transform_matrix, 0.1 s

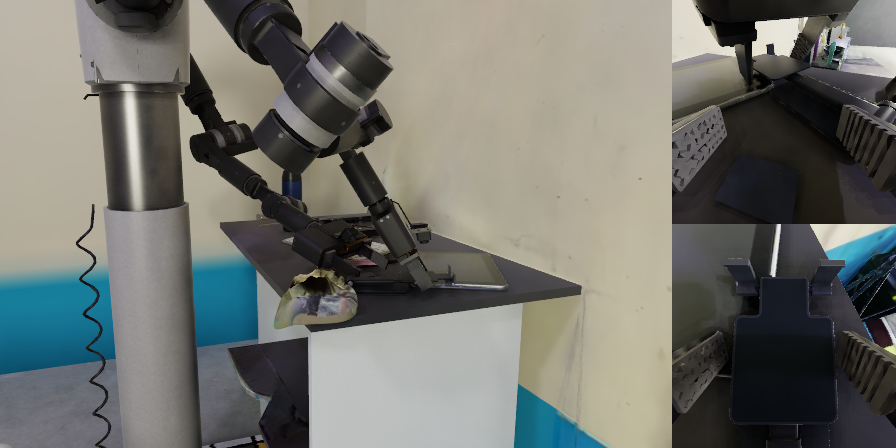R 450 -426 29, 48 -21 -85, -40 -92 1, 80. L 389 -330 26, 45 -83 -33, -88 -47 -4, 80. Camera -29 -1262 301, 35 92 -18, 94 -35 0
right matrix: 0.782 -0.401 0.477 0.450 -0.339 -0.916 -0.214 -0.426 0.523 0.006 -0.853 0.029; gripper: 0.080
left matrix: 0.119 -0.884 0.452 0.389 -0.307 -0.466 -0.830 -0.330 0.944 -0.040 -0.327 0.026; gripper: 0.080

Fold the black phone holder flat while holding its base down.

right matrix: 0.784 -0.401 0.475 0.451 -0.339 -0.916 -0.214 -0.425 0.521 0.007 -0.854 0.029
left matrix: 0.113 -0.888 0.446 0.388 -0.332 -0.457 -0.825 -0.328 0.937 -0.054 -0.346 0.023
